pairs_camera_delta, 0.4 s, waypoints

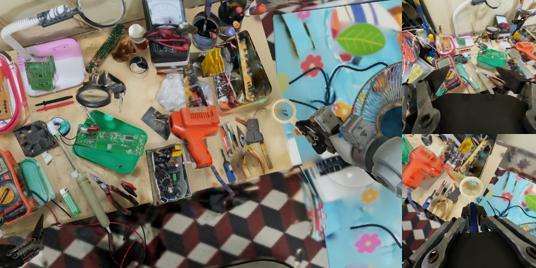R 245 -23 947, -39 -26 88, 69 -71 10, 14. L -380 164 798, 4 -71 71, 100 5 -1, 101. Camera 1059, 0 -14 -99

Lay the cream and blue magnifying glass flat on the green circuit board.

R: position x=-76 y=+7 z=-37 rotation rx=+0.0 ry=-1.0 rz=-7.7 grip=-14
